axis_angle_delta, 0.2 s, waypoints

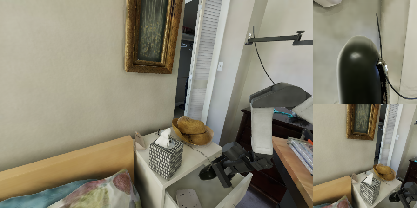R 360 -96 -46, 56 -29 -78, 67 -39 63, 48. Camera 441 535 482, 42 -85 -33, -89 -46 5

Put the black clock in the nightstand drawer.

position: 0.9 -0.2 -3.2; rotation: 0.46 0.25 0.85 2.9; gripper: 0.6
